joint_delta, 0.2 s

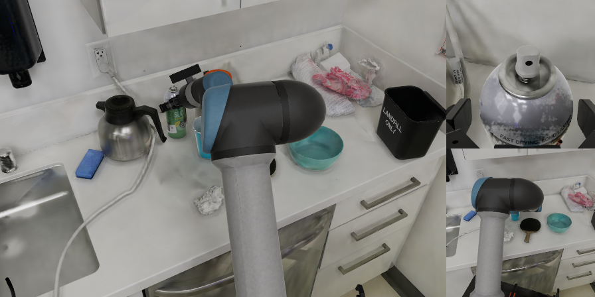R joints -171 -43 83 -177 -66 -20, 796 364 128, 60 50 -62, 64 -77 0, 85. Camera -329 219 922, 75 -1 -66, -1 -100 0

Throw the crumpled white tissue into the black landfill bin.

R505410565584452559501
